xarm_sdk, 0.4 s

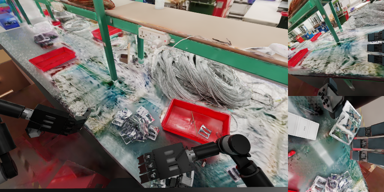R 193 -62 105, 10 1 -99, -41 -91 -5, 48, tips -111 -58 136, -121 -126 130, -89 -137 133, -64 -153 127. L 464 420 197, 89 31 -35, 31 -95 -5, 114, tips -111 41 144, -161 174 130, -136 197 129, -109 215 122. Base. Camera 41 -2 768, 70 1 -72, 0 -100 -1
right.set_servo_cartesian([193.5, -62.1, 105.4, -177.0, -4.9, -24.6])
right.set_gripper_position(355)
right.move_thumb(-110.9, -58.2, 135.6)
right.move_index(-121.2, -125.9, 129.5)
right.move_middle(-89.5, -136.8, 132.6)
right.move_ring(-63.5, -152.5, 126.8)
left.set_servo_cartesian([463.7, 419.8, 197.4, -171.7, -69.5, 10.2])
left.set_gripper_position(850)
left.move_thumb(-111.5, 41.5, 144.0)
left.move_index(-160.9, 174.3, 129.8)
left.move_middle(-136.2, 197.1, 129.2)
left.move_ring(-108.7, 214.7, 121.7)
base.move(0.0, 0.0, 0.0)

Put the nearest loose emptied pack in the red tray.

right.set_servo_cartesian([208.1, -73.4, 105.7, -177.0, -5.2, -26.0])
right.set_gripper_position(350)
right.move_thumb(-111.0, -57.5, 136.0)
right.move_index(-121.2, -125.9, 129.4)
right.move_middle(-89.6, -136.9, 132.4)
right.move_ring(-63.6, -152.6, 126.8)
left.set_servo_cartesian([463.7, 419.8, 197.4, -171.6, -69.5, 10.1])
left.move_index(-160.5, 173.9, 130.0)
